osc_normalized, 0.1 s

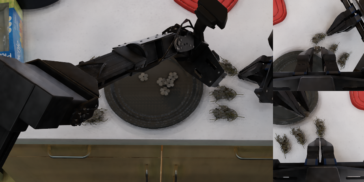R 502 -195 18, 35 65 -67, 88 -47 0, 3. L 501 -117 61, 33 -51 -79, -80 -59 5, 18. Camera -1 -1 852, 48 5 -88, 3 -100 -4

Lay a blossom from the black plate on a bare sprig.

[0.000, 0.000, 0.000, 0.000, 0.000, 0.000, 1.00, 0.012, -0.052, -0.007, 0.002, -0.010, 0.005, 0.65]
